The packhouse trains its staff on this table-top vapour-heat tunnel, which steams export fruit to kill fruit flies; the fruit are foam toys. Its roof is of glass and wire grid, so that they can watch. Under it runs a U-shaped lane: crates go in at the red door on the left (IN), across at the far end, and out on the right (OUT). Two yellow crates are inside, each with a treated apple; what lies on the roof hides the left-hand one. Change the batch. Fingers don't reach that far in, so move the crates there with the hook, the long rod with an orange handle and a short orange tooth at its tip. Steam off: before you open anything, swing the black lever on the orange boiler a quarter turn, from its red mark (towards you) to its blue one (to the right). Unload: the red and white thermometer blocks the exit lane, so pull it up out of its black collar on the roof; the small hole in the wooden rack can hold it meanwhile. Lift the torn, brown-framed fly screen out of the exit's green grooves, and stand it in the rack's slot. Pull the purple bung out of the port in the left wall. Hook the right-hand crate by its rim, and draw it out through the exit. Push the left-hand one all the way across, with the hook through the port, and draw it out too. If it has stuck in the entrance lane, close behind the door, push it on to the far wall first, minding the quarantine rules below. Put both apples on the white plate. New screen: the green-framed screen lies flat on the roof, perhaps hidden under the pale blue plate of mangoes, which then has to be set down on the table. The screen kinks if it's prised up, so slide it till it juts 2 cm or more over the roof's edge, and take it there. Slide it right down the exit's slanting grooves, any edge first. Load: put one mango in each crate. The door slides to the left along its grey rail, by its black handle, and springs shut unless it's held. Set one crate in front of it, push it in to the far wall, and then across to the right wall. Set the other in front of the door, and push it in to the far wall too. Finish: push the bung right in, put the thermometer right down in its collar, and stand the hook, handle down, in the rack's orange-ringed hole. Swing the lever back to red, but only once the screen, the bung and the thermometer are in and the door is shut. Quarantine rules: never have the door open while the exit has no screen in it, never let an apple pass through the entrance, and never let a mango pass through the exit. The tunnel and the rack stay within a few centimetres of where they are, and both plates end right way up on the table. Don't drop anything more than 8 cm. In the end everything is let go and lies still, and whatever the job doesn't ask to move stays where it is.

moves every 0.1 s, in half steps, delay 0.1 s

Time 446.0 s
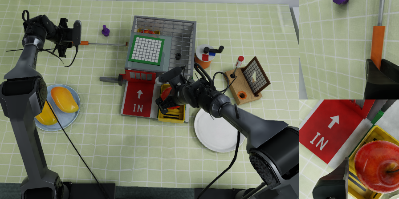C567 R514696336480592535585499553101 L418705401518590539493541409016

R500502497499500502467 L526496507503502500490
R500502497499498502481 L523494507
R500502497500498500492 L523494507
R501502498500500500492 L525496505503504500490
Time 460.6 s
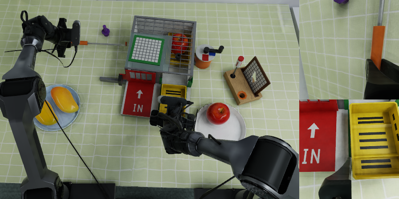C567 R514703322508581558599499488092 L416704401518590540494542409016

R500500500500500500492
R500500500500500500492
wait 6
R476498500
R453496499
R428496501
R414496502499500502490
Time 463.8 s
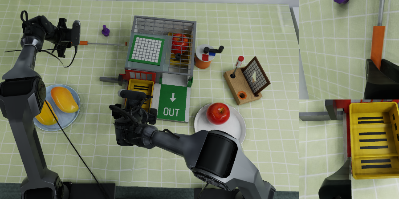C567 R483703327509581558599499487092 L416704401518590540494542409016

R497498495
R497498497
hold
hold
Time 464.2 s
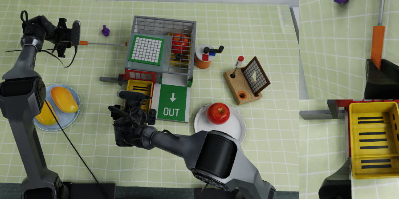C567 R482702327508581557599499487092 L416704401518590540494542409016

hold
hold
R500498500502500501514 L486484501500496497490
R500498500502500501510 L472466502500492494490
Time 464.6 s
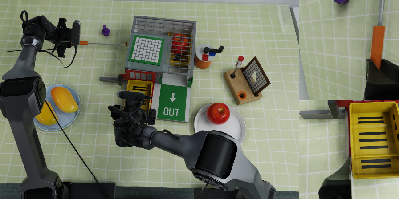C567 R482702327508582557599499487094 L416704401518590540494542409016

R500476484502500501507 L486446501500478487490
R500452469 L507434498503466479490
R524432466492494501500 L528430495502460473490
R550424469482488500500 L541432493500458469490
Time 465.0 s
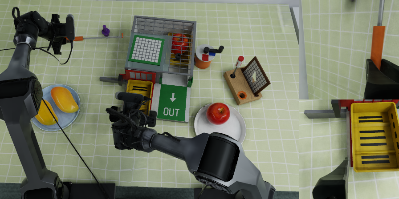C567 R481697322506582557599500489101 L413695400519588543510542410016

R574440484474478499500 L549442489499460467490
R588458499472474502500 L556448487499462467490
R567476505479478503500 L545462491500472476490
R561480502484476510500 L550462490500472476490
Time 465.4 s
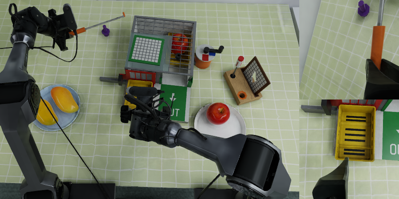C567 R494689321501590544600499500101 L420686397522586546534537414016

R567478499485472514500 L556456490501470472490
R551482499490478512500 L545464494501476477490
R548480499497480513500 L555464492501476474490
R551480499500480516500 L564464487498474472490
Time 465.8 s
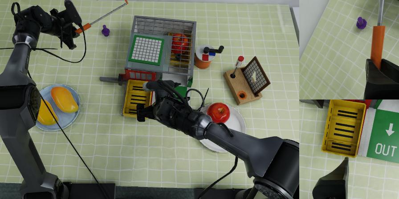C567 R503686320491593536599505512101 L427681394526584547549531419016

R545480499500480516500 L561470487498476475490
R544480501505482515500 L568470482497480476490
R543478500510484516500 L572474475495480475490
R547476501511484518500 L579474470494480474490
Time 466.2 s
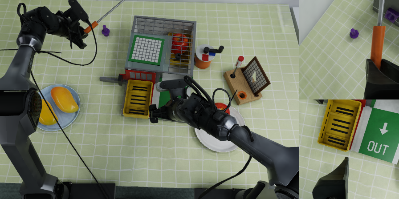C567 R512683319480592534597513522101 L438677389530583547561521424016

R547474503515486516500 L581480464491484477490
R547474506520488514500 L579484460491490479490
R546472508522490514500 L576490454489492482490
R535478509519494511500 L556492469493494486490
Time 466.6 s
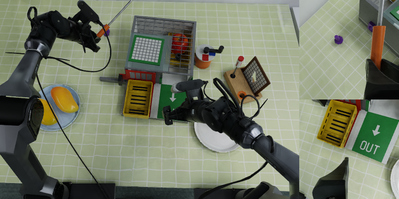C567 R520680318470587539593519531101 L450675381536583543567509426016

R535478509522496508500 L553496463492496491490
R545476509526498507500 L553498453489500491490
R555472510532498506500 L561502444487500491490
R539476510525500505500 L546500458490502494490
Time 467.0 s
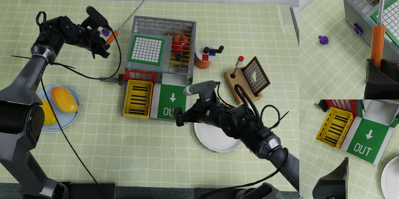C567 R526677319465581547592519535101 L458675374539584539568503426016

R542478510527502502500 L544504451488504495490
R550478509528504501500 L544508440486506498490
R563478509534504497500 L547512427483510498490
R548482509525504498500 L537508445486508498490
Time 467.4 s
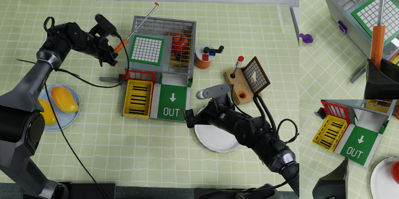C567 R534675319465574557592515537101 L465676364541586531565496424016

R546484508525506495500 L531510442486510501490
R550484506525508492500 L530512434485510503490
R557486504528510492500 L534514421482514503490
R544488504522508493500 L525512440485510503490
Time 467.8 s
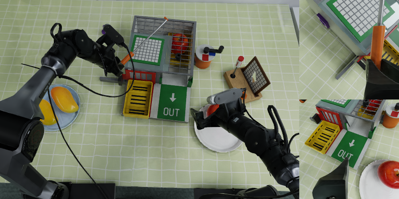C567 R541673319468567567593507537101 L470678354542588521560490421016

R536490504518508494500 L519512438485512503490
R533490505515508495500 L519512429483512504490
R536492502514508493500 L522514416480516504490
R527494502512508495500 L518510436483512504490
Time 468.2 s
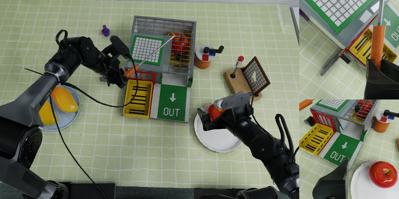C567 R545672319471563572594502535101 L473679343541590510554484418016

R519494503508506497500 L515510434483510504490
R513494503506506500500 L516512426482510503490
R510494503 L516514414479512503490
R510496503 L513510432482510503490
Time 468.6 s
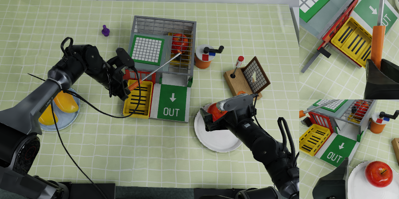C567 R546672319473562574594501534101 L475681331540592499549478416016

R510496503 L516508432480506502490
R509496502 L521506426477502499490
R504498501 L525508413474502499490
L522506432480502499490
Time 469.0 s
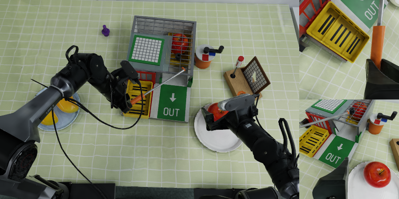C567 R547672319474561575595500533101 L477682319538592488547469417016

L529504435477494496490
L539504430474484493490
L540504434474482493490
L547502443472474492490
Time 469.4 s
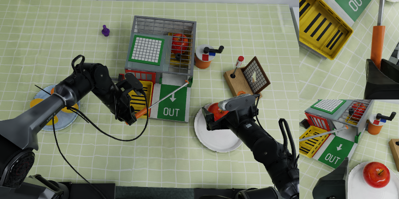C567 R548672319474561575595500532101 L482683308540589478550459424016

L553500451474468491490
L558500460472460489490
L559500469475456489490
L556500477477456490490
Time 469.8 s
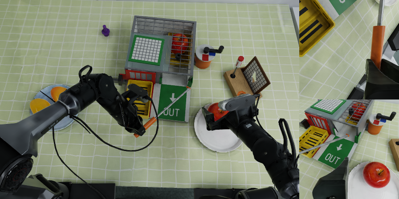C567 R548672319474561575595500532101 L489683300548584474561446442016

L553498485477456490490
L538498493484468494490
L534498495484470494490
L532498496487472494490
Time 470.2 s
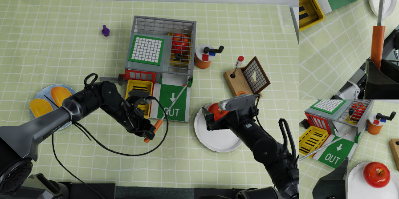C567 R548672319474561575595500532101 L495683297555580475569440461016

L532500496485472495490
L530500496485474495490
L528500498487474497490
L525500498487476497490
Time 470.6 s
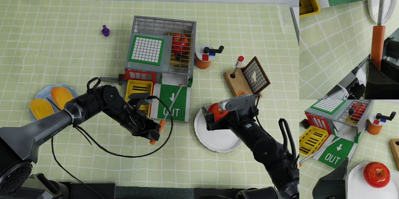C567 R548672319474561575595500532101 L499683296560577477573436476016

L521500500490480497490
L518500500491482495490
L518500500493482496490
L514500502494488498490
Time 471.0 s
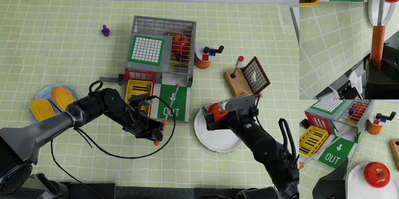C567 R548672319474561575595500532101 L502683295563575479574434487016

L511500502497492497490
L509500502
L507500504
L506500502
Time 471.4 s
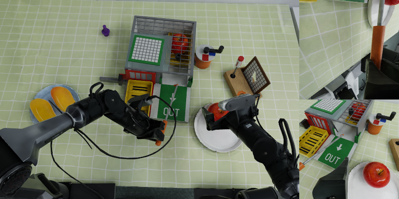C567 R548672319474561575595500532101 L502683295564574480574434489016

L506500502
L504500501
hold
hold
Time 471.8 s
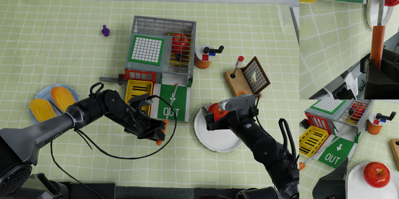C567 R548672319474561575595500532101 L503683296565574481574433490016

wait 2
L508502528499498502490
L516502556499496502490
L522500579499492502490
L521500586497492503490
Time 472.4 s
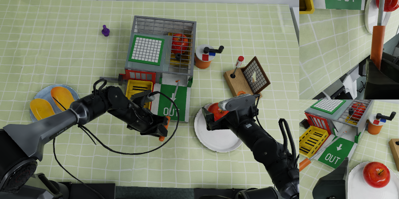C567 R548672319474561575595500532101 L506683303566574483573433492016

L513502564497496503490
L512502563496496502490
L512502563496496502490
L510500562496496502490
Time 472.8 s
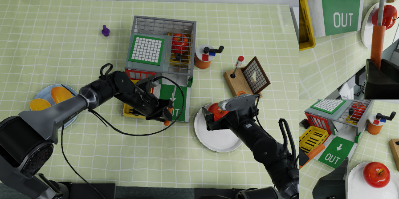C567 R548672319474561575595500532101 L510683314566573485574433495016

L507500553496496505490
L503502545496498505490
L502502538
L500502531
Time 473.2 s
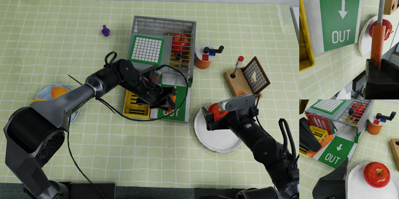C567 R548672319474561575595500532101 L512683322566574486574433497016

L499502526496500502490
L497502519
L496504517492500503490
L494504519489500504490
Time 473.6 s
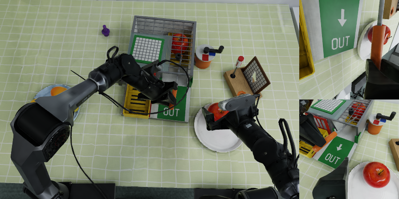C567 R548672319474561575595500532101 L513683325566573485574433498016

L496504520485500505490
L494504519485500505490
L492504512490502505490
L491504508495502503490
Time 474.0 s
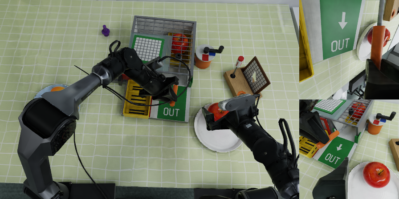C567 R548672319474561575595500532101 L514683328565573480575434503016

L490502505
L492502503
L492502503
L492502503
